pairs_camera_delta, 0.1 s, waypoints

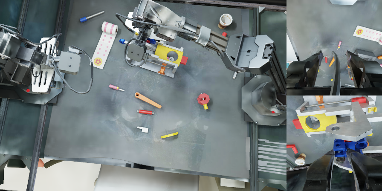R 39 -210 771, 16 4 99, -90 -40 16, 20. L -245 -60 687, 23 21 95, 8 -98 20, 49. Camera 919, 1 -19 -98

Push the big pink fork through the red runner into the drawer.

R: position x=+0 y=+4 z=+8 rotation rx=-0.8 ry=+0.2 rz=-0.2 grip=-20 | L: position x=+0 y=+0 z=+0 rotation rx=+0.2 ry=-0.1 rz=-0.1 grip=+1
